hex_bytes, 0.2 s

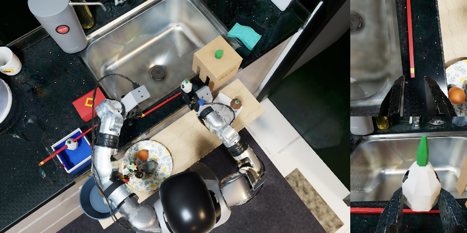R 45 994 427, -55 12 82, 83 0 56, 38. L -129 1000 341, 46 85 25, 49 -1 -87, 23. Camera 1070, 0 95 30, 100 0 0

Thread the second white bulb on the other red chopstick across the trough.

800800800800800800FFF8178048AB7E67847C8B7E
